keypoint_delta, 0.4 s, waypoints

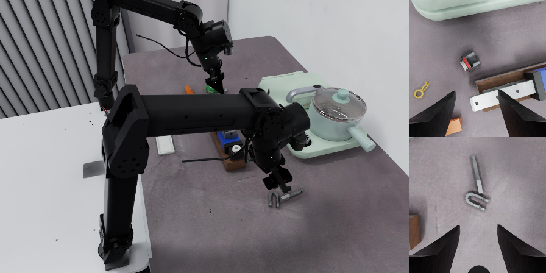R 160 567 412, 25 97 6, 26 -1 -96, 45. L 49 548 774, 39 92 -7, 3 -9 -100, 52. Camera 687, -1 71 70, 100 1 0

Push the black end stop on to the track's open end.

R500500500502499496500500505 L507543567486451423566457389
